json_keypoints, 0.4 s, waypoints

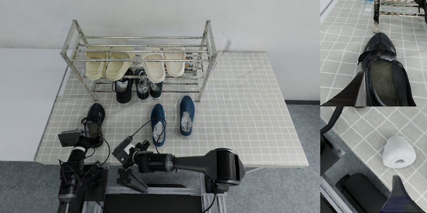R 95 97 131, 34 37 -86, 76 -65 2, 44. L 180 320 152, 87 13 -48, 15 -99 0, 99. Camera -92 -38 930, 48 2 -88, 5 -100 0
{"right": {"points": [54.3, 52.5, 234.9, 70.5, 118.4, 130.8, 119.5, 76.5, 131.9]}, "left": {"points": [76.4, 304.8, 209.8, 189.3, 261.7, 152.1, 171.4, 378.9, 151.5]}}

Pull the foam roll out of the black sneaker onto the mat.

{"done": true}
